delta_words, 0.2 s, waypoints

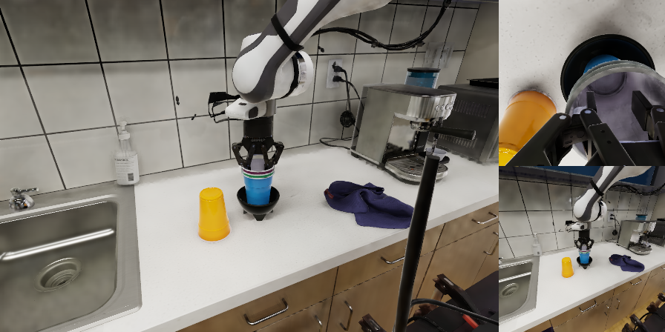R 19 328 636, -1 100 -3, 100 1 6, 40. Camera 451, 0 43 90, 100 1 0

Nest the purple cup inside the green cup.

R up 1 near 2 tipaway 0 open 1
